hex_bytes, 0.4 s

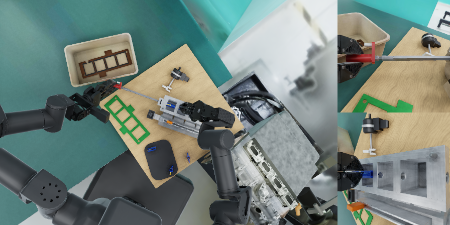R 59 1401 81, -55 81 20, -34 0 -94, 4. L -250 1436 191, 55 67 51, -24 71 -67, 16. Camera 1532, 0 100 5, 100 0 0

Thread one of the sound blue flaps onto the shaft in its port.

819806825800800800FFF800800800800800800FFF
